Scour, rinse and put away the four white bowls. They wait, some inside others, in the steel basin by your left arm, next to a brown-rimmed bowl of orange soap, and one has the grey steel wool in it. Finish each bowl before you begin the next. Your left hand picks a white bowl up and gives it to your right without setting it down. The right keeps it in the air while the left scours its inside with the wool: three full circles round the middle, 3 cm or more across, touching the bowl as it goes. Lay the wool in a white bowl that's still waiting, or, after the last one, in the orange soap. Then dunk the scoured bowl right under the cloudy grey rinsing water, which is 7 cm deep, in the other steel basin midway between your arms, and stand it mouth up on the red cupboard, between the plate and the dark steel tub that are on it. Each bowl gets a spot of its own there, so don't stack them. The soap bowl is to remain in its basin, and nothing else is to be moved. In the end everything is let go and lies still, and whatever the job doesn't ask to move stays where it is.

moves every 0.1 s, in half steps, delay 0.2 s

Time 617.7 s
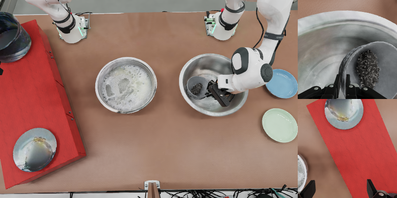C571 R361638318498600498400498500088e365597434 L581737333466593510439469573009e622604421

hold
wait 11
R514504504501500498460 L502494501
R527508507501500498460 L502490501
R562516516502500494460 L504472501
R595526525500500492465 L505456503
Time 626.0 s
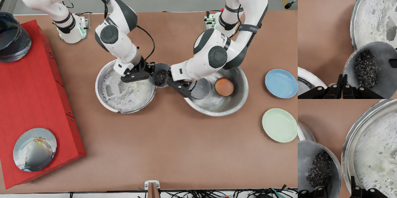C571 R498709350536593502407536499036e391606423 L528707340470594519421465551004e611606422

R507498496 L503498505
R505500497 L503498505
L503498505
L503498505
L503498505
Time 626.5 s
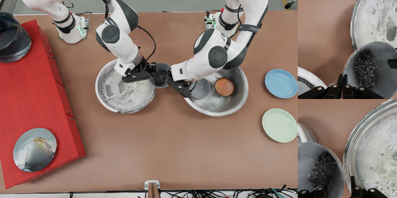C571 R500708349536593501407536498036e392607423 L528707340470594519421465551004e611606422

R497498503 L503500505
R498498501 L503500505
hold
hold
hold
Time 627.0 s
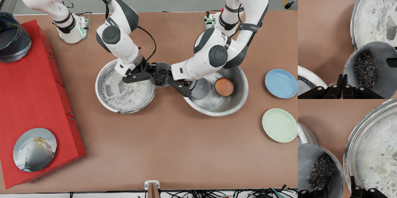C571 R500708349536593502407536498036e392607422 L528707341471594519421465551004e611605423

hold
hold
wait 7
R498498501500500500464
R498500501500500500465
R498498501500500500466
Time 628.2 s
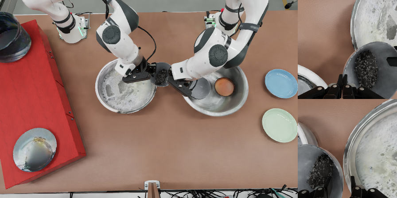C571 R500708349535593502407535498035e392607422 L528707341471594519421465551004e611605423

R498498501500500500482
R499498502501500498495
R499498502501500498495
R499498502501500498495
hold
L498500499500500500520
L498500499500500500520
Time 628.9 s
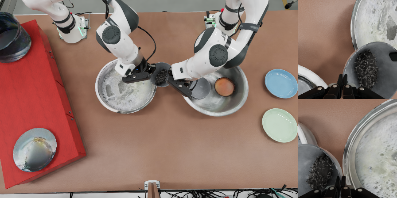C571 R499708349535594502406535498006e392607422 L528707341471594519421465551004e611605423

L498500499500500500519
L500502500502500501508
R502496501
R502496501
R502496501
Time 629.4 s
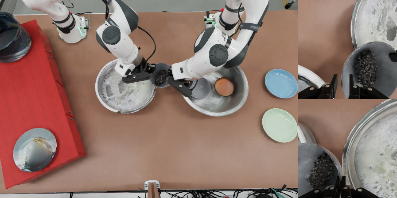C571 R499709349535594502406535498005e392607422 L528707341471594518421465550024e611605423

R500496500
R500496500
R501496498
hold
L500500500
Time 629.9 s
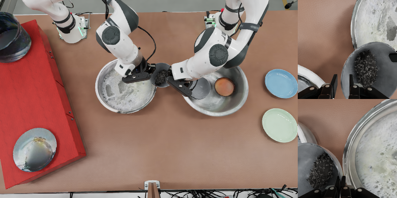C571 R499708349536593503407536499005e392607422 L528707341471594518421465550024e611605423

L500498500
L502488499499500502500
L503478497498500501500
L498466499485498500500
L492458506477494500500
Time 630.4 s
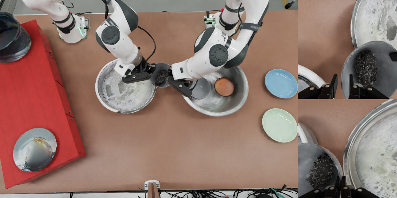C571 R499708349536593502407536498005e392607422 L528706341471594519421465550024e611605424

L478458519459488500532
L470466536445484496532
L466478551434484493531
L467482562430482492519
R499500502498500499495 L472490559433484495507
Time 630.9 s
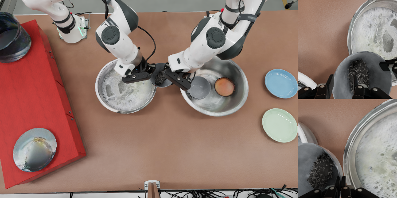C571 R499708349536593502407536498005e392607423 L522701339469595499418474550043e612602431

L476494554439486497500
L484506539451490498500
L484516529463494501500
R500500500498500501495 L491526518479500503500
R501500498 L495534511489502503500
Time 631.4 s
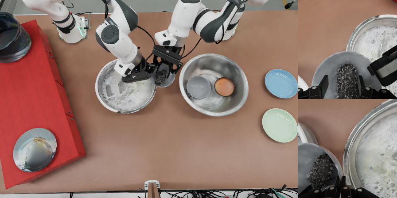C571 R499708349536593502407536498005e391607423 L515701347476588459411497546056e613598442

L496540507493504502500
L496544501496504501500
L494544500498506501500
L491544502497506503500
L491538504497506503500
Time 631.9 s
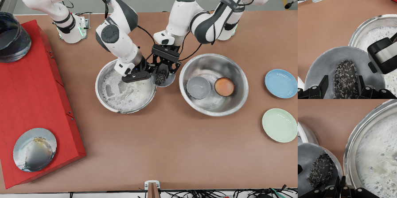C571 R499708349536593501407536498005e391606423 L515707348477586454410500544056e612598441

L491532504497504503500
L490524506498506501500
L488516505497506503500
L488508507497506503500
L488506505497504503500
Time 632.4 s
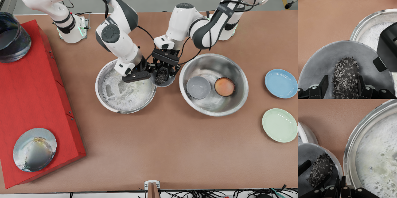C571 R499708349536593501407536497005e391606423 L515713348477586454410500544056e611600437

L490506508
L490506508
L490506508498506501500
L490506508
L495504505
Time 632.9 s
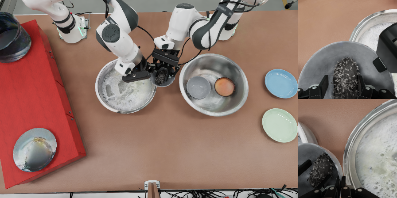C571 R499708349536593501407536497005e392606423 L515714348476585453411500545056e610600436

L497502503
L497500505
L497500505
L498500506
L498500506
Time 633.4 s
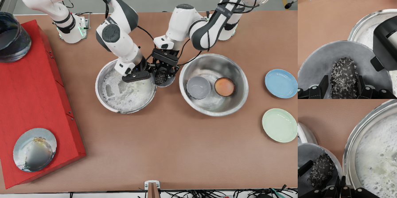C571 R499708349535593501407536497005e392606423 L514714348475585453411500546056e610600436

L498500506
L498500506
L499500504500500500460
L499500504500500500460
L499500504500500500460
L503500497500500500460
L505500495500500500463
L505500495500500500463
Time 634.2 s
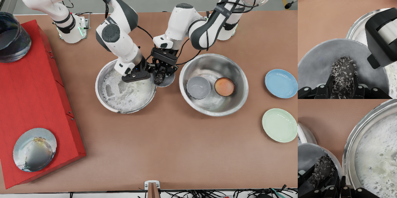C571 R499708349535594501406535498005e392606423 L513714349475585453412499547037e610600436

L505500495500500500463
L505500495
L505500495
L505500495
L505500497
L505500497
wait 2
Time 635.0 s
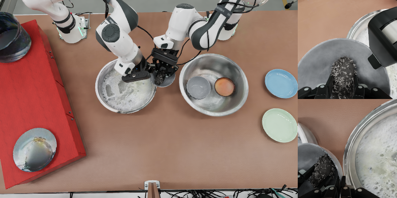C571 R499708349536593500407536498005e392606423 L514714349474584453411499547037e610600436

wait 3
L521482489505506497490
L541464478511510497490
L555462496506508502490
L563466520498506508490
R501504504 L527474555497504512490
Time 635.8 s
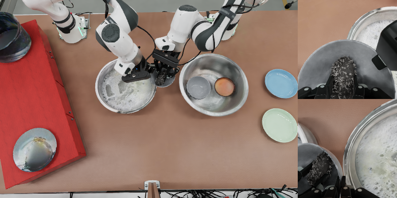C571 R499708349536593500407536498005e392606423 L516713346473586457413498550037e611600437

R501504504 L492482577498506514490
L457488569505506512490
R493502494 L434492553510506511490
R492502490 L427500520515504506490
R492502490 L420508496517504505490
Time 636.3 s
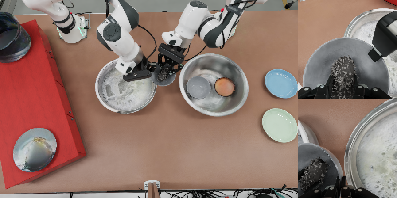C571 R500708350536593501407536497005e392606423 L517710352465584458416492554037e614598442

R494500490 L433500464517502496490
R497500495 L443488442519500492490
L471480428513496489490
R507500506 L497476423509494488490
R509500506 L526484439503492488490
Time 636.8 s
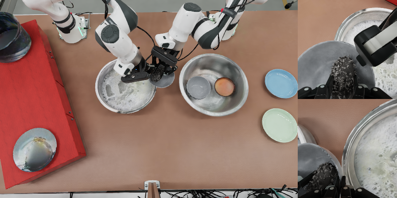C571 R498708348535594501406535498005e391606423 L510709349466587465417490555037e611599438

R509500506 L549494455497492489490
R506500508 L558506484491494494490
R506502510 L569514506486494496490
R505500512 L561510535485492502490
R505496512 L556502556486492507490
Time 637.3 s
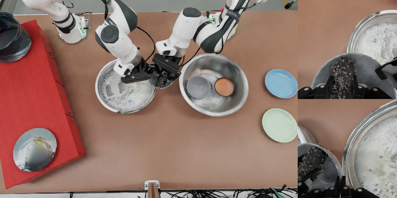C571 R499708348536593500407536499005e391607423 L516709341473589464416496553037e611600435

R504494509 L526492573489496510490
R499494504 L498484580495498513490
R493496496 L465480571500502515490
R490496491 L441482559505504514490
R488496489 L427492533512502511490
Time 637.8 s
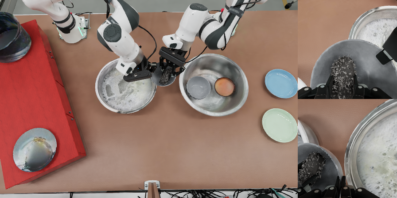C571 R501709350536593501407536497005e392607423 L520711350468585458416495554037e614598441

R488496489 L419504510514504508490
R490496489 L426498476516502502490
R494496492 L432496453517500496490
L457486435517498490490
R502500507 L480476425513496489490
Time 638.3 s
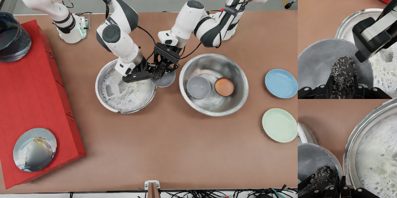C571 R499708349536593501407536497005e392607423 L511710353464585463418489556037e612598440

R503504511 L514478429505494487490
R503504511 L538486442501492488490
R503504511 L553502472494492492490
R503504511 L565510490487492493490
R505504514 L563510520486492498490
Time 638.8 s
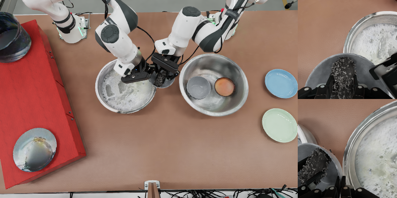C571 R499708347536593500407536498005e391606423 L513708342471589465415493553037e611600435

R507504514 L563508543484492504490
R507504514 L541500564489494510490
R504504509 L519492579493498513490
R499504502 L482486576496500514490
R494502492 L455484569500502515490
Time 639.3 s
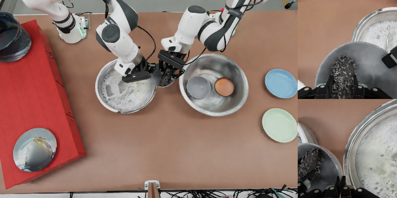C571 R500708349535593501407536497005e392606423 L520711346470586459415496553037e613599439

R491502487 L435490545508504510490
R493500486 L421500525512504509490
R493500488 L423500492517502505490
R497498489 L424502466519502499490
R500498494 L447490443519498492490
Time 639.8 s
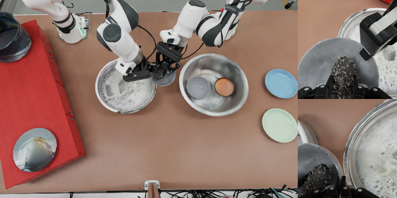C571 R500708350535594502406535497005e392606423 L514710354463584460418490556037e613598442

L465476427515496489490
R504500507 L499476425509494488490
R504500509 L524480432503492488490
R504500509 L544496458496492491490
R504500509 L560506476492492492490
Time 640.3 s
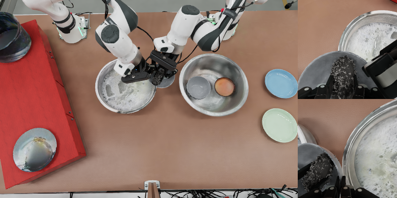C571 R499708348536593500407536498005e392606423 L511708344470589466416492554037e611600436

R503502511 L563512506486494496490
R505502512 L565512529485492502490
R505500514 L552504553486492507490
R505500512 L535494573489494510490
R504498507 L499486576495498513490
